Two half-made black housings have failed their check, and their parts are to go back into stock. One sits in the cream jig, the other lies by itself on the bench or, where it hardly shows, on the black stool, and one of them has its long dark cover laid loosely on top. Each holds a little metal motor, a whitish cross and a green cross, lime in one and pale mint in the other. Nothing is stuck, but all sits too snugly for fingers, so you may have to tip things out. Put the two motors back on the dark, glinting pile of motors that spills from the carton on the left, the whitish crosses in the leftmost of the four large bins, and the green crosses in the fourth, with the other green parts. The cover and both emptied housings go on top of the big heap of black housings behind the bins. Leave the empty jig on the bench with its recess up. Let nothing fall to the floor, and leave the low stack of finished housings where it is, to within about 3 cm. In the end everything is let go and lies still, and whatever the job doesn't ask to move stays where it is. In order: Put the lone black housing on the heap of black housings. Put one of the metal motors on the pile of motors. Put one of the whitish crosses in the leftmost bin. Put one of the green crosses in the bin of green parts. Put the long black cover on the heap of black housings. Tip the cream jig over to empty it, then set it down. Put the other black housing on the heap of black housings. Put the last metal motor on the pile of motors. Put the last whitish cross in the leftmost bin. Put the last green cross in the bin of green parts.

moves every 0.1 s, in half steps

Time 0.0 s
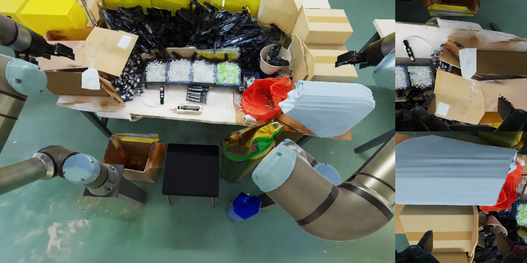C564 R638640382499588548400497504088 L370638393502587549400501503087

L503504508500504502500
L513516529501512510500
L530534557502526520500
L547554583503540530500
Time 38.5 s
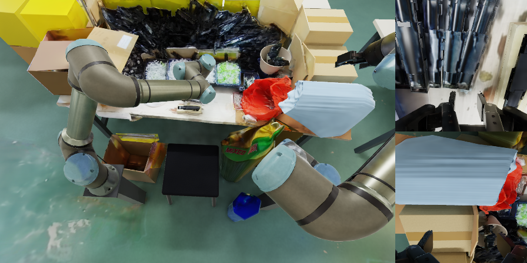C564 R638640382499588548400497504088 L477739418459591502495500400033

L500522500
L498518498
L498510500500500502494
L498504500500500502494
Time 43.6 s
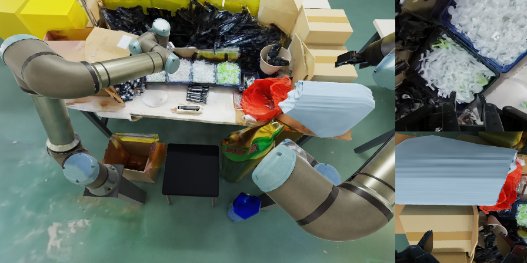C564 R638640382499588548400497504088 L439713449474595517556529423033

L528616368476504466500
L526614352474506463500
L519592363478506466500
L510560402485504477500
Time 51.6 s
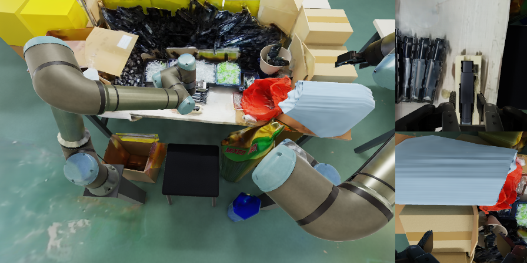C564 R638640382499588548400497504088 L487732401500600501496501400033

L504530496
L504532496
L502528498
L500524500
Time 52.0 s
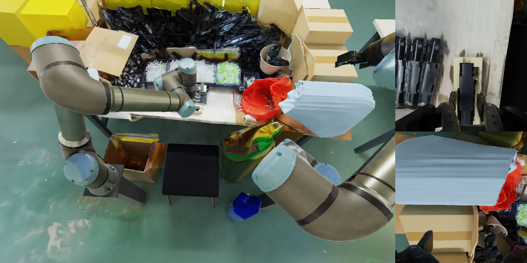C564 R638640382499588548400497504088 L488737401500600501496501400033

L500516500
L498514500
L498510500
L498506498
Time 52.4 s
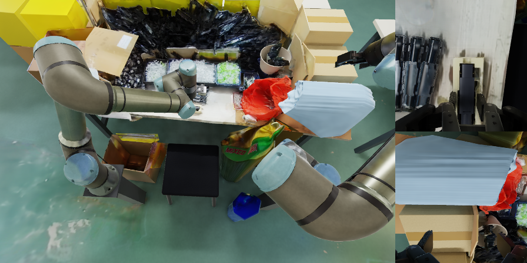C564 R638640382499588548400497504088 L488738401500600501496501400033

L500504500498502500467
L500502500498500500467
L500502500500500500468
L498504500500500502480
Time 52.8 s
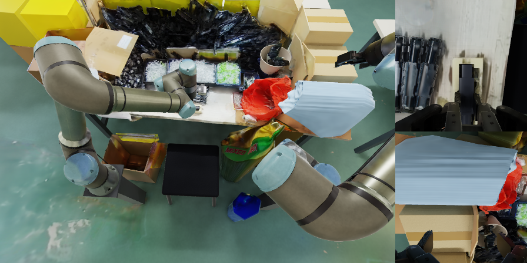C564 R638640382499588548400497504088 L488738401501600500496500400020

L498504500500500502480
L498504498498500502480
L494464515
L491424529
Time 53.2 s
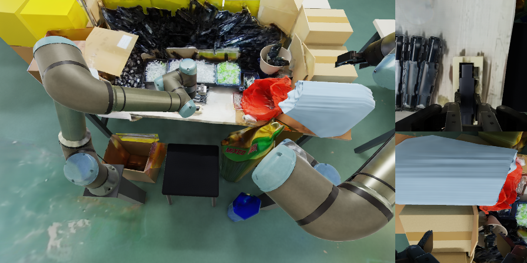C564 R638640382499588548400497504088 L487736402499600500496500400020

L490394555
L489398568
L486402578
L486402578
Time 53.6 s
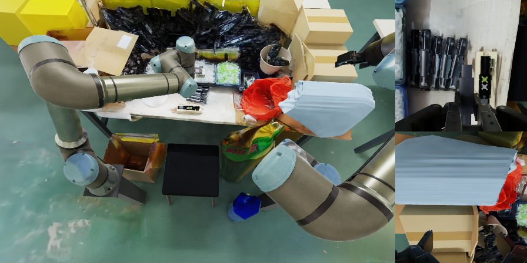C564 R638640382499588548400497504088 L485717414500600500496500400020

L486402576
L486402576
L486404576
L486406576
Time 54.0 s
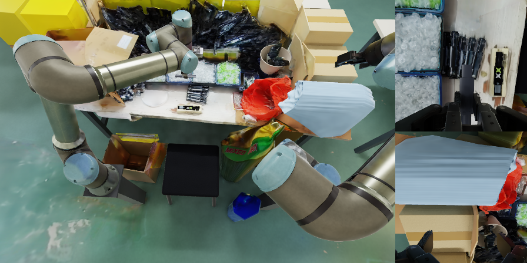C564 R638640382499588548400497504088 L483701426500600500496500400020

L491442549
L496476523
hold
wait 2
L504496536508500495490
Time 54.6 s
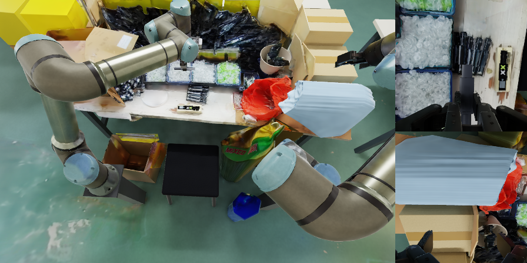C564 R638640382499588548400497504088 L482694433500600500496500400020

L508484628523500487490
L500464745544500479490
L471444829558498478490
L468460727541498486490
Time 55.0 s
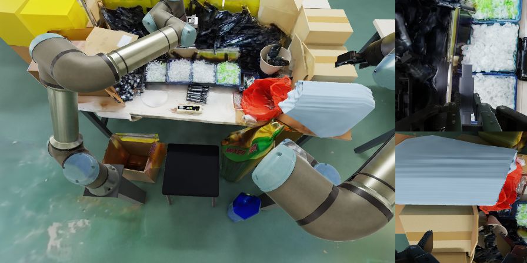C564 R638640382499588548400497504088 L480687475511596526498526404020

L443456717541494490490
L427456701541494491490
L420450706544492493490
L456478591520496498490
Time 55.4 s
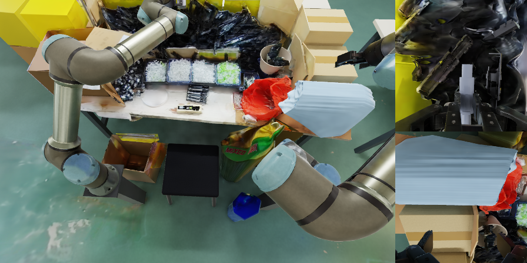C564 R638640382499588548400497504088 L469680508515586548503549413020

L488494521
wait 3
L500508500
L500516500
L500518500
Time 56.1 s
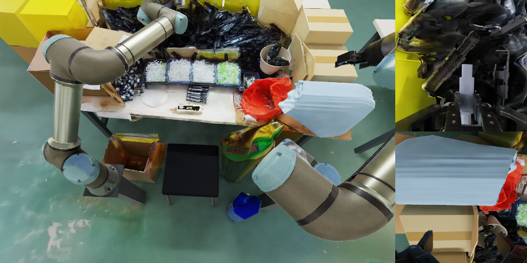C564 R638640382499588548400497504088 L468680510515586550503550413020

L500516500
L500510500
L500508500
L500506500500500500514
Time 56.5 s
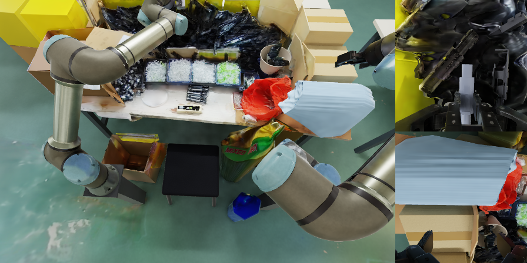C564 R638640382499588548400497504088 L468682510515586550503550413020

L500504500500500500510
L500502498500500500510
L500498498
L498488496
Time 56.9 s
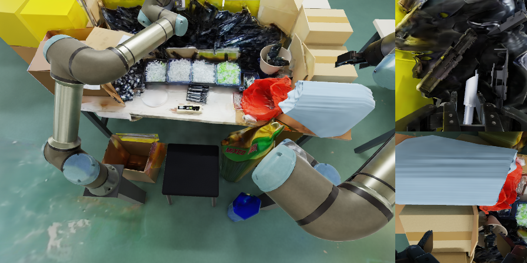C564 R638640382499588548400497504088 L468683510514586549503549413030

L497476494
L497444492
L499420492
L499404492
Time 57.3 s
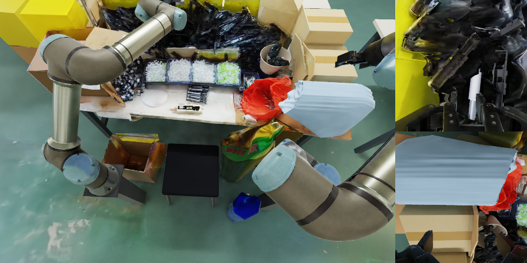C564 R638640382499588548400497504088 L467673508514586549503549413030

L501408492
L502440496
L502470498
L500494500
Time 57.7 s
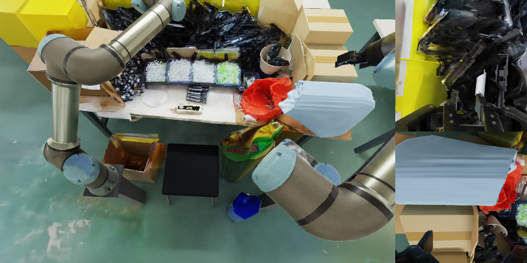C564 R638640382499588548400497504088 L467665508514586549503549413030

L500494500
L500494500
L502494500
L500496500
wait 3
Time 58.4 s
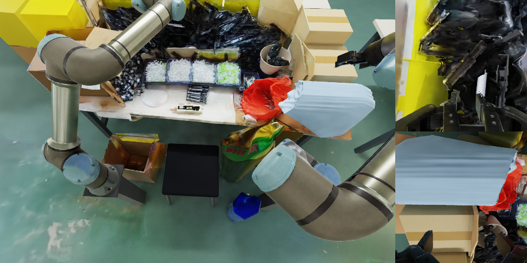C564 R638640382499588548400497504088 L467664508515586550503550413030

hold
L508466477495500509528
L513432454492498515528
L514434460493498513527
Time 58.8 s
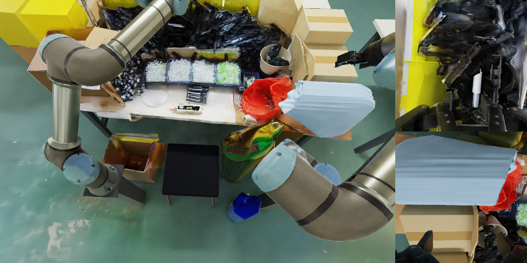C564 R638640382499588548400497504088 L469657503509588547501547412050

L504472483498498504513
hold
hold
hold
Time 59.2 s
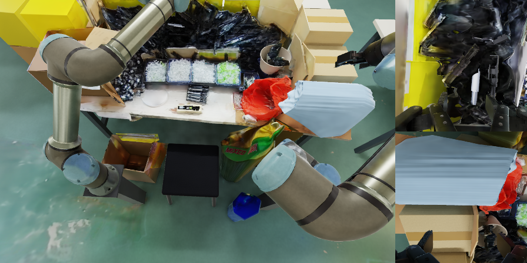C564 R638640382499588548400497504088 L469655502508588547501547412058

hold
L520526482494500503500
L569596430479498510500
L630688349458496523500
L603654376466498520500
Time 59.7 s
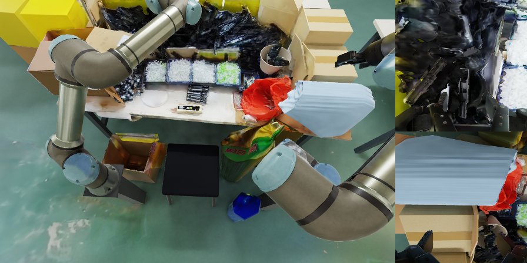C564 R638640382499588548400497504088 L483674487501594533499533406058

L608684325463496530500
L601714262459494547500
L587688285464494542500
L550666275473496551500
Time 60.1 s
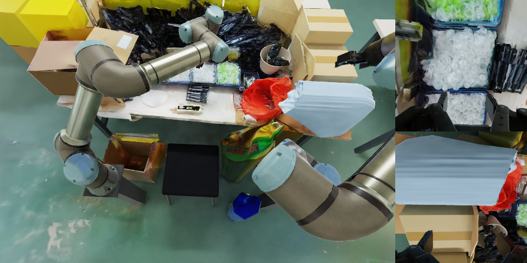C564 R638640382499588548400497504088 L499705452478597512497511401058

L520656254480498560500
L517634283484498552500
L489594322491500547500
L478570350497502543500
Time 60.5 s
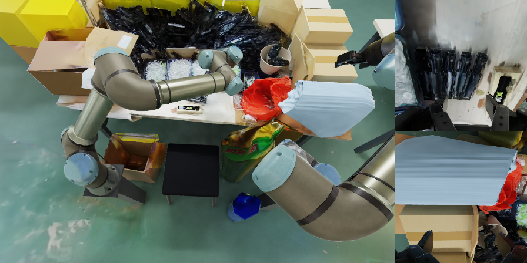C564 R638640382499588548400497504088 L500728414447585502496501400058

L475568348499502544500
L485528437502502520500
L494510485501500506500
hold
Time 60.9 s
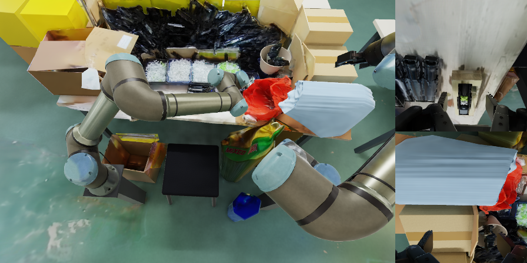C564 R638640382499588548400497504088 L497734400436577503495500400058

hold
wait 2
L500512500
L500520500
L500528500
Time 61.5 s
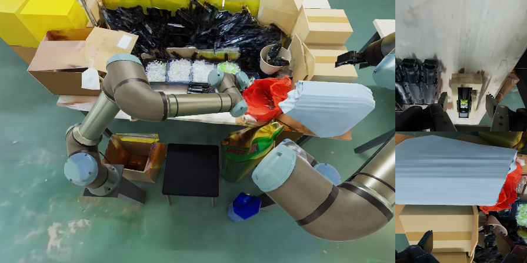C564 R638640382499588548400497504088 L498736400436577503496500400058

L498530500
L498528500
L498526500
L498520498
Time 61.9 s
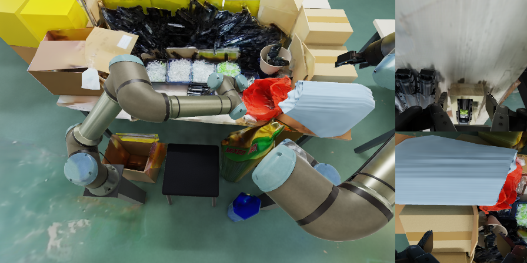C564 R638640382499588548400497504088 L498741400436577503496500400058

L498516498
L498510500500500500460
L500506500500500500460
L500504500500500500460
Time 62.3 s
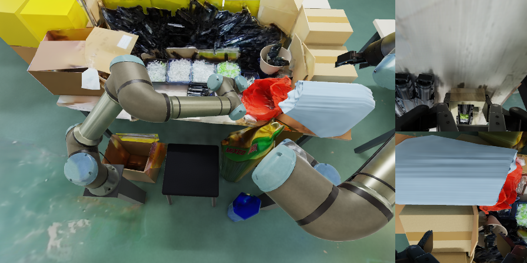C564 R638640382499588548400497504088 L498742400436577503496500400045

L498502500500500500460
L498502500500500500460
L498502500500500500460
L498468500
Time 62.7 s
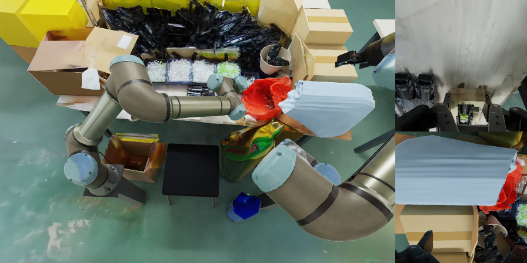C564 R638640382499588548400497504088 L498742400436577503496500400045

L498432500
L500436500
L502470500
hold
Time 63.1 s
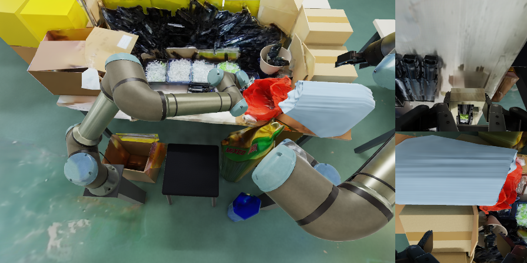C564 R638640382499588548400497504088 L497734400436577503496500400045

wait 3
L488498499494510501490
L476496499488520499490
L470496499484526498490
L470496499484526498490
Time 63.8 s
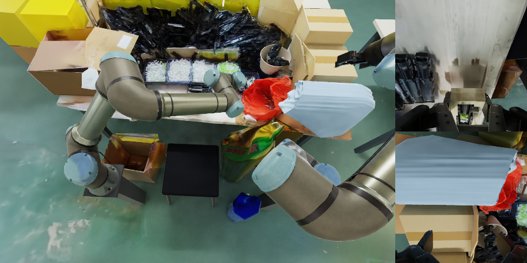C564 R638640382499588548400497504088 L494734400437577505484493402045

L468496499484526498490
L468496499484526500490
L470496499484526500490
L470496501484526502490
